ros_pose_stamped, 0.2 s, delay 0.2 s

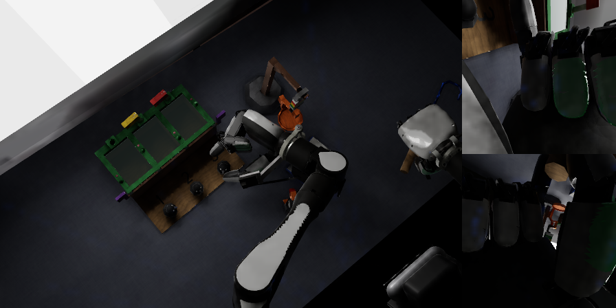R 240 -288 90, 5 25 -97, -96 28 3, 19, tips 30 95 69, 32 49 73, 19 75 5, 35 73 -7, 50 72 -24. L 475 39 67, 13 63 -76, 98 -19 1, 40, tips 38 -111 67, 38 -45 70, 19 -76 8, 34 -74 -5, 46 -74 -24. Camera 274 178 1218, 17 -14 -97, -62 -78 0
right_pose: {position: {x: 0.2403, y: -0.2880, z: 0.0897}, orientation: {x: -0.592, y: 0.796, z: 0.086, w: 0.093}}
right_gripper: {position: 0.0194}
right_thumb: {thumb_x: 0.0296, thumb_y: 0.0953, thumb_z: 0.0687}
right_index: {index_x: 0.0318, index_y: 0.0494, index_z: 0.0733}
right_middle: {middle_x: 0.0193, middle_y: 0.0754, middle_z: 0.0050}
right_ring: {ring_x: 0.0353, ring_y: 0.0730, ring_z: -0.0072}
right_little: {little_x: 0.0497, little_y: 0.0722, little_z: -0.0241}
left_pose: {position: {x: 0.4747, y: 0.0387, z: 0.0665}, orientation: {x: -0.724, y: -0.598, z: -0.267, w: 0.217}}
left_gripper: {position: 0.0402}
left_thumb: {thumb_x: 0.0380, thumb_y: -0.1111, thumb_z: 0.0667}
left_index: {index_x: 0.0383, index_y: -0.0454, index_z: 0.0699}
left_middle: {middle_x: 0.0192, middle_y: -0.0759, middle_z: 0.0081}
left_ring: {ring_x: 0.0340, ring_y: -0.0735, ring_z: -0.0054}
left_little: {little_x: 0.0458, little_y: -0.0737, little_z: -0.0241}

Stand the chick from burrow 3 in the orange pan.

right_pose: {position: {x: 0.2403, y: -0.2878, z: 0.0897}, orientation: {x: -0.593, y: 0.795, z: 0.086, w: 0.093}}
right_gripper: {position: 0.0000}
right_thumb: {thumb_x: 0.0301, thumb_y: 0.0957, thumb_z: 0.0685}
right_index: {index_x: 0.0318, index_y: 0.0495, index_z: 0.0733}
left_pose: {position: {x: 0.4728, y: 0.0340, z: 0.0656}, orientation: {x: -0.721, y: -0.602, z: -0.263, w: 0.223}}
left_gripper: {position: 0.0464}
left_thumb: {thumb_x: 0.0381, thumb_y: -0.1104, thumb_z: 0.0666}
left_index: {index_x: 0.0382, index_y: -0.0460, index_z: 0.0698}
